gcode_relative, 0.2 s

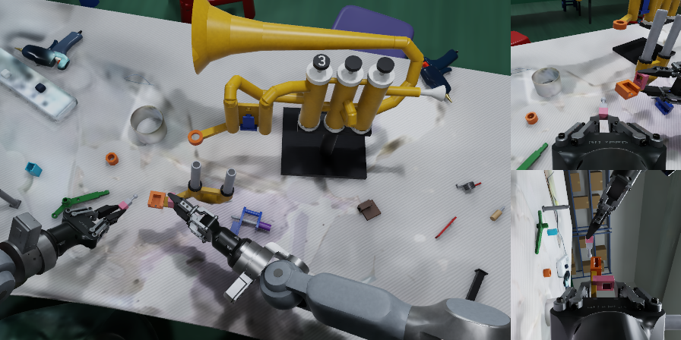R 384 303 162, 41 91 10, 6 -14 99, 35. L 344 407 156, 71 -37 -60, -45 -89 2, 14. Camera 95 58 1046, 41 9 -91, 21 -98 0

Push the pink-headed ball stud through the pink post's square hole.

T1 G91 G1 X-0.4 Y-0.5 Z0.4 A0.0 B0.0 C0.0 S0.0
T2 G91 G1 X3.9 Y0.7 Z15.7 A-0.2 B0.3 C-8.0 S0.0
